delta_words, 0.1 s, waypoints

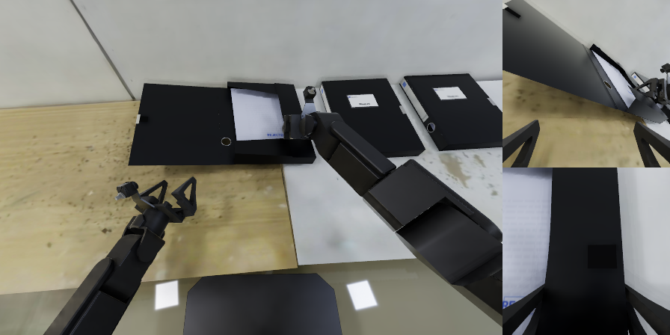R 132 544 457, -22 78 59, 97 19 12, 72. L -188 495 244, 27 18 95, 86 -48 -16, 99. Base. Camera 575, -1 86 50, 100 1 0

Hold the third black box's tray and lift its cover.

R right 8 up 1 away 1 tipaway 0 close 14 L left 1 down 1 away 1 tipaway 0 open 1 B500500499
